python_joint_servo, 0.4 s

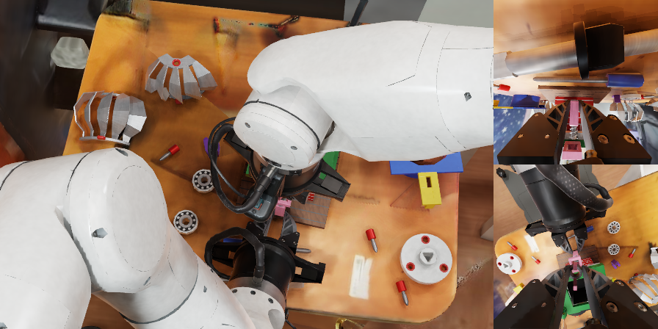R joints 3 -76 -38 -86 9 8 51, 400 -37 133, 4 -1 -100, 50 87 1, 21. L joints 21 -101 71 -80 53 58 -50, 395 -32 37, 83 -21 -52, 25 97 0, 13. Camera 95 19 924, 39 -1 -92, -2 -100 0
right.servo_j([0.055, -1.320, -0.669, -1.502, 0.153, 0.138, 0.891])
right.gripper.move(0.021)
left.servo_j([0.373, -1.759, 1.242, -1.398, 0.917, 1.020, -0.866])
left.gripper.move(0.013)

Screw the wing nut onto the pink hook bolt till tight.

right.gripper.move(0.000)
left.servo_j([0.350, -1.756, 1.238, -1.433, 0.918, 1.020, -0.870])
left.gripper.move(0.000)
